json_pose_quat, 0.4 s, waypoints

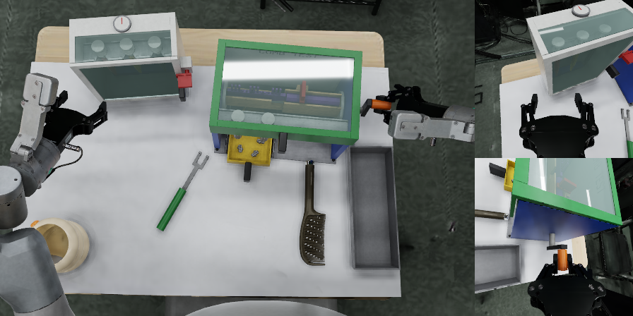R 476 -235 155, 43 61 -67, 87 -7 49, 17. L 468 331 172, 78 -21 -58, -27 -96 -1, 69. Camera 176 40 1036, 22 0 -98, 1 -100 0
{"right": {"position": [0.476, -0.235, 0.155], "rotation": [0.047, -0.610, -0.679, -0.406], "gripper": 0.017}, "left": {"position": [0.468, 0.331, 0.172], "rotation": [0.058, 0.882, -0.122, 0.452], "gripper": 0.069}}

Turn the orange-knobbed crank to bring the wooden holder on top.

{"right": {"position": [0.473, -0.235, 0.154], "rotation": [0.052, -0.610, -0.681, -0.403], "gripper": 0.040}}
